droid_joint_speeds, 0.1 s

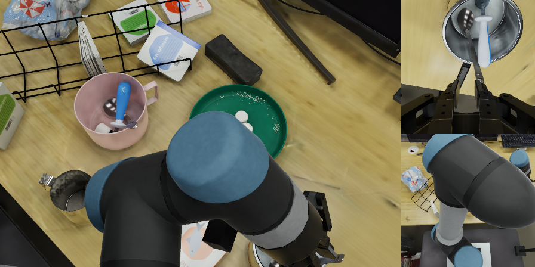R joints -228 -74 124 -172 -99 -162, 463 -365 150, 24 -49 -84, 92 39 4, 22. Camera 284 -315 704, 33 31 -89, 69 -73 0

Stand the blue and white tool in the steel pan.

[0.12, -0.36, 0.13, 0.25, 0.05, -0.30, 0.74]
